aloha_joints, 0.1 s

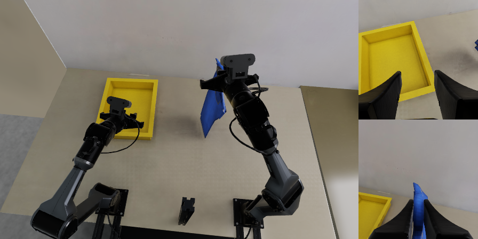R joints 50 90 -125 -32 69 27, 328 -87 542, 90 23 -36, 24 -97 -1, 12. L joints -16 56 -56 6 46 -5, 283 233 299, 75 -13 -65, -17 -99 0, 42. Camera -139 12 1032, 50 3 -87, 9 -100 2
[-0.272, 0.971, -0.969, 0.105, 0.807, -0.086, 0.42, 0.870, 1.563, -2.179, -0.559, 1.211, 0.463, 0.12]

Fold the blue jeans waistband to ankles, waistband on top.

[-0.272, 0.971, -0.969, 0.105, 0.807, -0.086, 0.43, 0.870, 1.563, -2.179, -0.559, 1.211, 0.464, 0.00]
